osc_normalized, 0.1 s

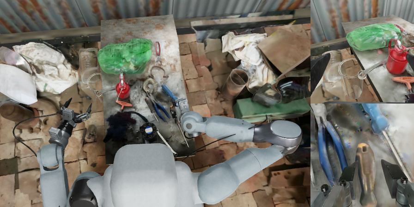R 409 -155 63, 48 13 -87, 26 -97 1, 34. L 417 319 229, 92 -28 -27, -30 -95 -2, 101. Camera 8 -21 1276, 34 -2 -94, -3 -100 0

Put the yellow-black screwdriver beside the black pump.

[-0.015, 0.001, 0.000, 0.000, 0.000, 0.000, 0.31, 0.000, 0.000, 0.000, 0.000, 0.000, 0.000, -1.00]
